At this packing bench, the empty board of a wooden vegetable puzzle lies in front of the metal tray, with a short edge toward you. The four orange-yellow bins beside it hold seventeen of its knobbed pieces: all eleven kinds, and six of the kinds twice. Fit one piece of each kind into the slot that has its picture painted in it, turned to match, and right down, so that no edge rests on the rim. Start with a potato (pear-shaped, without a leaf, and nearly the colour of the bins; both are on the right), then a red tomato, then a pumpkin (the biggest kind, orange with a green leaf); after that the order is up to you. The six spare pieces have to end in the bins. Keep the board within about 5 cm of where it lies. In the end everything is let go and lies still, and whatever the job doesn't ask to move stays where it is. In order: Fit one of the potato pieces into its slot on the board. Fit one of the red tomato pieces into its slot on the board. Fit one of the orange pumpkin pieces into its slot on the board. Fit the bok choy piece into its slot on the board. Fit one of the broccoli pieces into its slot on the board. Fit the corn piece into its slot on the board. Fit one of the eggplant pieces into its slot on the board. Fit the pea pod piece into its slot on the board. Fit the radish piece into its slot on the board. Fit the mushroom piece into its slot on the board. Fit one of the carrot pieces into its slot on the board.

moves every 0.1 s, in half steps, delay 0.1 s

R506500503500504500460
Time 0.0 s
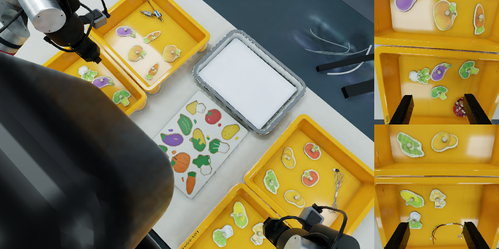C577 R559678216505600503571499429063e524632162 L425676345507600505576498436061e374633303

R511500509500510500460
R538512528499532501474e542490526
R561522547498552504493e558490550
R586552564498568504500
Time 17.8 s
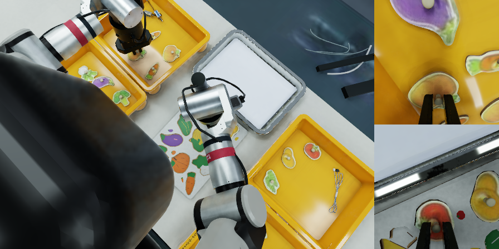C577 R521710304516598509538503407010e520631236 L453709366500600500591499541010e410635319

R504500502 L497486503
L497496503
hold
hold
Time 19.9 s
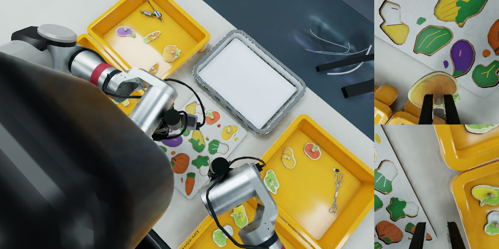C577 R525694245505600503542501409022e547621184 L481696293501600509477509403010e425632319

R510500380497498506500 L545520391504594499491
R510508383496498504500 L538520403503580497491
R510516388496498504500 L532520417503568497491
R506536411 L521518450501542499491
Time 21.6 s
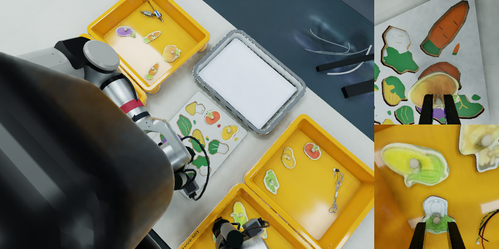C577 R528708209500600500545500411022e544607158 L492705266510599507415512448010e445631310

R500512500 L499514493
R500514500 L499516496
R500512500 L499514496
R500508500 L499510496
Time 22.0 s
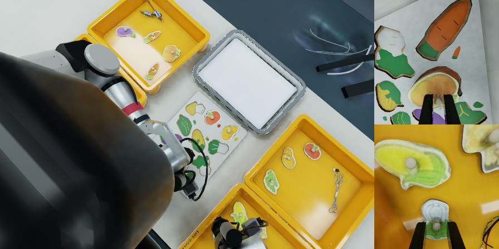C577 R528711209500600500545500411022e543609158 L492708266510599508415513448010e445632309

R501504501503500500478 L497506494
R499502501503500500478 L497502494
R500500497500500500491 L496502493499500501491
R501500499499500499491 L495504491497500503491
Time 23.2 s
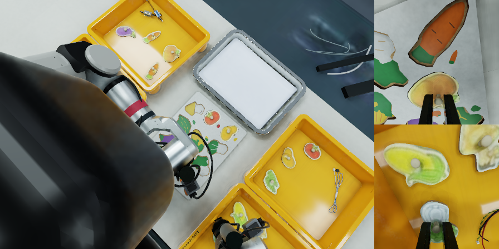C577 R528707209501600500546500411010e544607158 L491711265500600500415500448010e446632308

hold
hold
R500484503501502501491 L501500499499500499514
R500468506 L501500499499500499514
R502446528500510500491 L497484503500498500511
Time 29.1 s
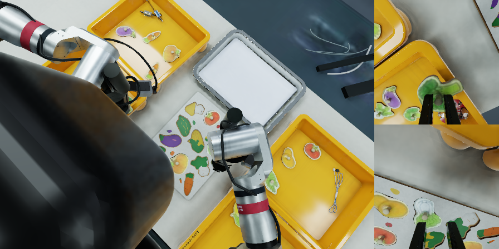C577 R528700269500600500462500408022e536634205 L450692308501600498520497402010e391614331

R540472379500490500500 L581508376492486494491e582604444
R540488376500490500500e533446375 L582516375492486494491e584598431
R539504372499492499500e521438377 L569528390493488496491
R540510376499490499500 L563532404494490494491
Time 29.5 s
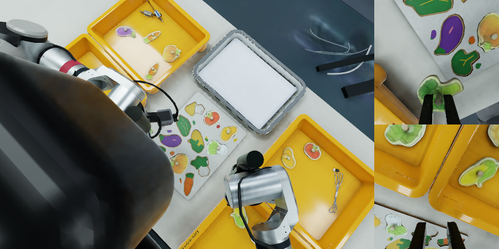C577 R535695245500600500469500405022e543626181 L467695283506600493531491405010e407632321

R531532396499494501500 L540532437497492497491
R525550419500496500500 L521530464
R515548449 L507524487
R508538473 L502518493
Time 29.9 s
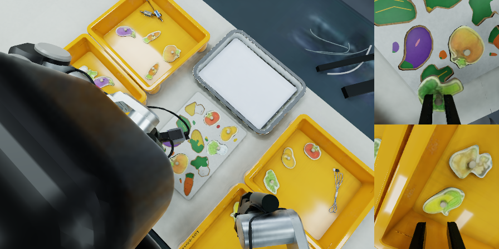C577 R541702226500600501473500404022e542617165 L474701272508599492535489407010e415640313

R502520493 L500510497e504494507
R499506499 L499504496e505494509
hold
hold
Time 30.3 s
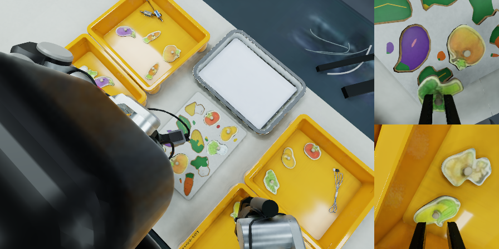C577 R542705223500600500473500404022e541618163 L474702272508599492535489407010e416639313

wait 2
R501506501 L501506501
R501514501 L501514501
R500518500 L501518501499500499491
R499516501 L500520500
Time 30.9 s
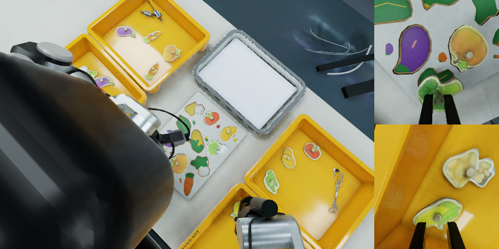C577 R542707224500600500473500404022e541618164 L475704272509599491535489407010e416639313

R500512503 L497516503
R501512501 L499514501
R501514501 L500516500
R500512500 L499514499
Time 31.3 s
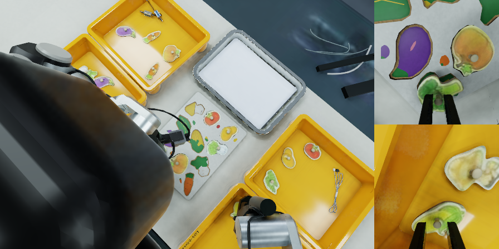C577 R542710224500600500473500404022e540620164 L475707272509599491535488407010e415640313

R500508500 L499510499
R500504500500498500478 L497508500
R500500500500498500478 L496506501
R501500501500500500491 L496504501500500503492
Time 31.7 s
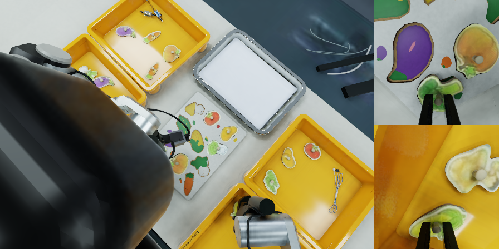C577 R542712224500600500474500403010e539621165 L475709272509599491535488407010e415640312

R500500500500500500491 L496502504503500503492
R500496500500500500491 L499502501506500506492
R500492500 L500502500507500507492
R500486500 L501502499507500507492
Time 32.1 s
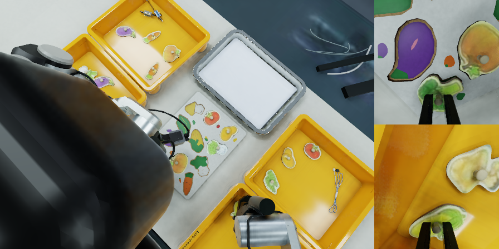C577 R542711224500600500474500403010e540621165 L474710273506600493535492407010e416640312

R500482500 L500504500508500506492
R499480499 L501504499508502506492
R500482497 L500504497507502507492
R501490499
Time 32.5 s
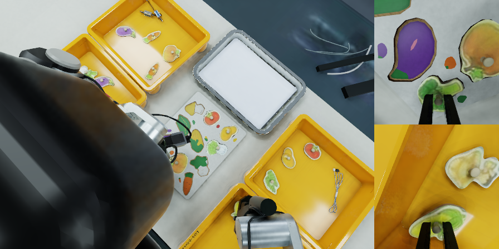C577 R542708224500600500474501403010e540619164 L474710273501600499535499406010e420641310

R501496499
hold
hold
R499484499 L500500500500500500514
R499470499 L500500500500500500514
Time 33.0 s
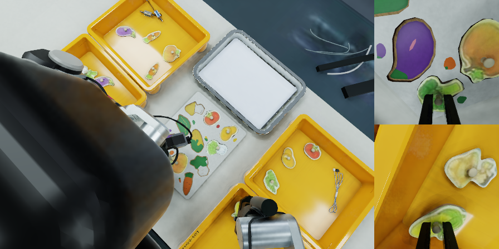C577 R542706224500600500474500403010e541618164 L474711273500600500535500406010e421641309

R496450510 L499484501500498500511
R491436517 L497468506500494500500
R480444546504500499491 L482444525499476499500
R469458566 L466428546500460500500e464472546
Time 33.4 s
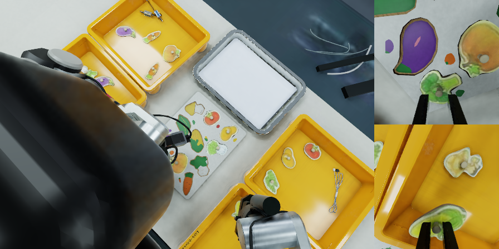C577 R540696227500600500473500404010e543616165 L473706274500600500540500408021e419640311

R451478591507500499491 L444438572500436500500e434464552
R445492605509502497491e482570586 L433452592501420499500
R438500609507502499491e478568598 L418478600501412501500
R439500610507502499491 L418494600500410500500
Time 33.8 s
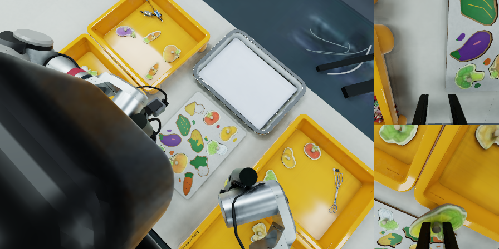C577 R530692245502600504472504404010e542626179 L461695290500600500580500440021e405634319

R439506610507500499491 L417502601500408500500e385442516
R439512610506500500491 L415506603501408501500e397436507
R441520606506502500491 L417514601501408501500
R444522603507502499491 L415522603499406501500
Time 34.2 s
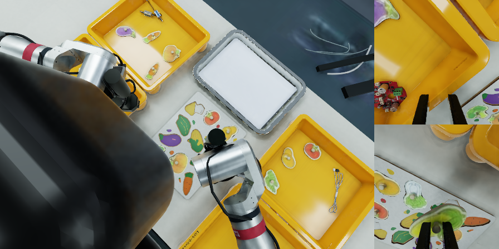C577 R518694267502600508470509405010e535635200 L445695310501600500600499505021e383623321

R454526582 L414528601499408501500
R464526564504500499491e474502560 L415532603501410501500
R481524538e486498535 L430532583501426501500e468502467
R490520518 L443528568501440501500e482514470
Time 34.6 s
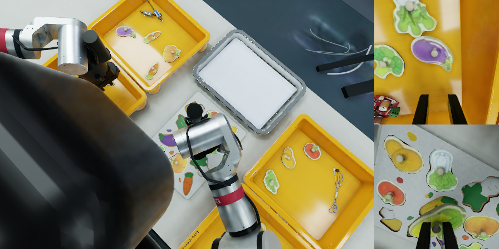C577 R509700283503599512470512406010e529637214 L429701331500600500576500565021e370617317

R498516507 L469520535499462499500
R498510504 L485512517500482500500
R501504501 L497506506500494500500
hold
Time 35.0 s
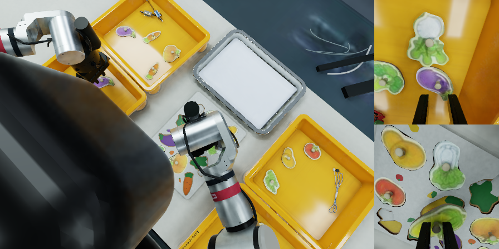C577 R508702285503599512469512406010e527638216 L422705338500600500558500581021e368618313

hold
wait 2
R499508499 L500508500
R497514500500502500491 L500514500
R496520498 L499518499
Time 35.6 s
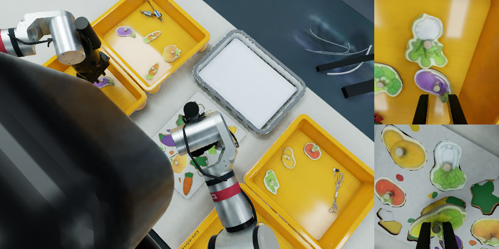C577 R508703285503599512470513406010e527638216 L422706338500600500558500581021e368619313

R496520498 L499518499
R497514497 L499512499
R499514499 L500512500
R497516500500502500491 L500514500
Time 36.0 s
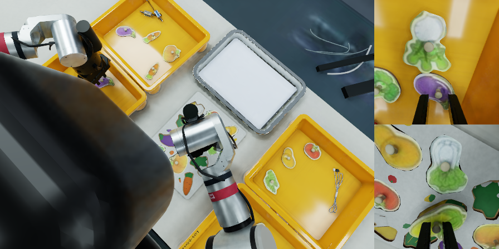C577 R508707285503599512469513406010e526638216 L422709338500600500558500581021e369620312

R497514497 L500512497
R497510497 L500508500
R499508496 L500504500499500499479
R499506496 L500502500499500499479
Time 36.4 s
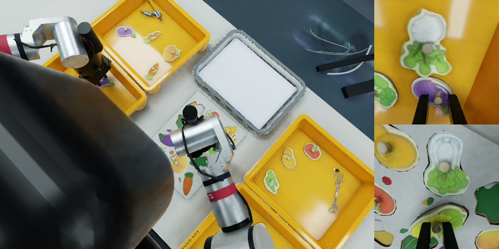C577 R508709284504599512468513406010e525639215 L422711338500600500558500581016e369621312

R499504496 L500500500500500500490
R499502496496500501491 L500500500500500500491
R499502496493500501491 L499496499500500500491
R499502499491500503491 L499492499500500500491
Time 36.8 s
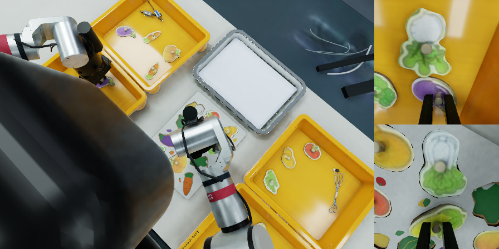C577 R508710283503599510468511406010e525639216 L422711338501600500558500581010e369621312

R500504500489500503491 L500486500
R500504500489502503491 L499482501
R500504500490502504491 L499480501
R500504500491500503491 L497480500
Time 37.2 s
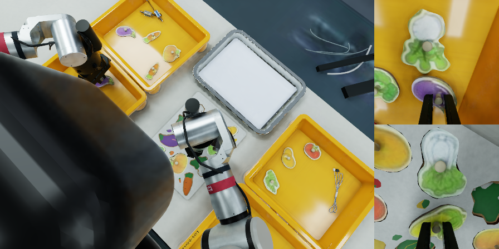C577 R507711283501600503468504405010e524638219 L422708338501600500558500581010e369620312

L497488500
L497496500
hold
hold
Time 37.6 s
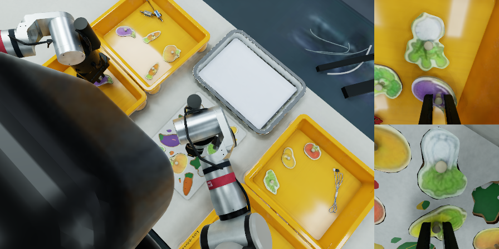C577 R508711283501600501468501405010e524638221 L422707338501600500558500581010e368619313

hold
R499500499499500501514 L503484497500504500491
R499502499499500501514 L507472493500510500491
R500492500500500500510 L522452482499532501491
R501482501 L533436471499554501491
R511464497500506500500 L552444462500576500491
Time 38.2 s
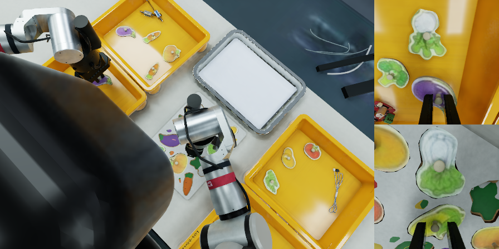C577 R507710283500600500468500405022e524637221 L425699335500600499571501570010e368616315

R519452491500510500500 L558460450499588501491
R537446484501516499500e542482480 L564480445496592501491
R550446474500522500500e550478472 L564494448497594503491e557534523
R569454465500528500500 L565500446499594501491e565542516
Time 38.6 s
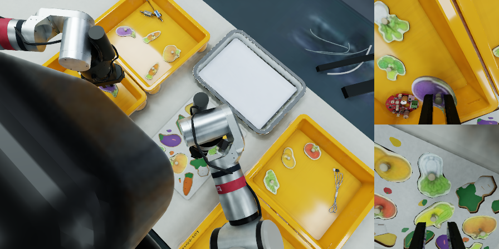C577 R513701280500600500459500409022e530635218 L436692325497600498599503513010e376615323

R576462461503534500500 L571498444497594500491
R582482453500536500500 L568498447499594501491
R583494454500538500500 L568500447500594503491
R585500453500538500500e535476447 L566504445501594501491
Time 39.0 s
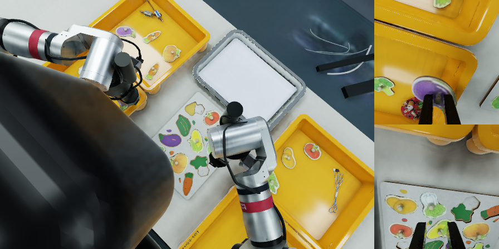C577 R529694272500600500438500422022e538632208 L449692314494600500583505445010e391622326

R585500453500538500500e534472448 L566508445501594501491
R586500451500538500500 L565512446503594503491
R583500451500538500500 L565514446503594503491e596504505
R585506453500538500500 L565516446501592501491e595498501
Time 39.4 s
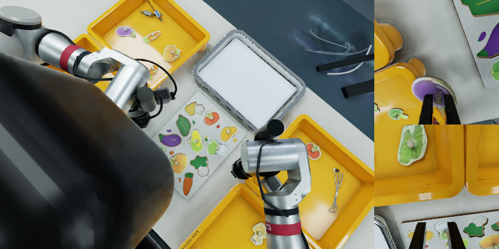C577 R546694262500600500419500442022e543628198 L462694303494600505527507404010e408626327

R583510454500538500500 L566518448503594500491
R575524457499536501500 L565520446503594500491
R566534462500530500500 L565520446503592500491
R547538471500522500500 L558518453504580499491
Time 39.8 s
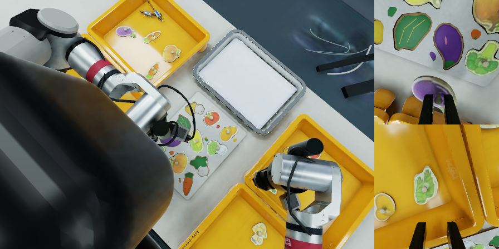C577 R562698253500600500406500465022e545626192 L475698292498600510458508410010e426627325

R534540478500516500500 L550518460504568499491
R517530489500508500500 L532516475503544500491
R507522493 L519514488501522499491
R503510500 L509510495501508499491
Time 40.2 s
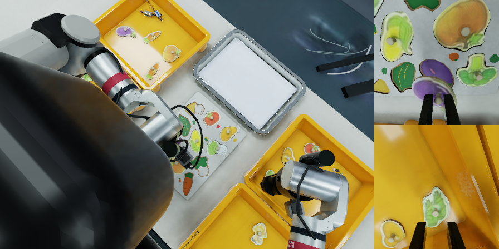C577 R568704249500600500403500474022e544627191 L484702285503599511425510435010e436626322

L504506496
hold
hold
hold
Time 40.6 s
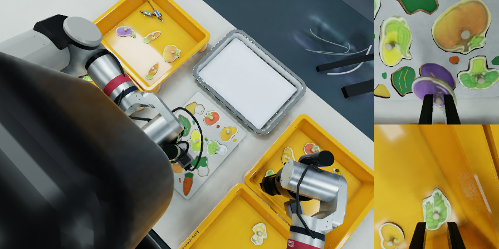C577 R569705249500600500403500474022e544627191 L484703284504599512423510436010e437627321

hold
R501508501 L503508500
R501514501 L501514501
R500516500 L500518500
R500516500500502500500 L500520500
R500512500 L500514500
